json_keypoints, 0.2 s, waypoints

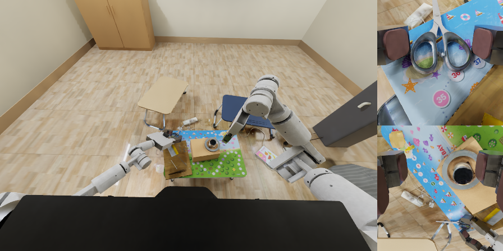R 517 -264 270, 18 0 -98, -82 55 -15, 101. L 666 102 17, 65 -45 -61, -57 -82 -1, 63. Base. Camera 65 -3 965, 59 0 -80, 2 -100 2
{"right": {"points": [495.3, -264.3, 388.0, 566.9, -297.2, 279.1, 467.8, -230.2, 260.9]}, "left": {"points": [587.7, 156.1, 90.6, 642.5, 68.5, 16.9, 689.6, 136.4, 17.6]}, "base": [0.0, 0.0, 0.000]}

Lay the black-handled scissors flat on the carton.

{"right": {"points": [495.1, -264.2, 387.7, 566.7, -297.0, 278.8, 467.5, -230.1, 260.7]}, "left": {"points": [587.8, 156.8, 89.4, 651.3, 82.4, 15.3, 680.7, 124.3, 16.1]}}
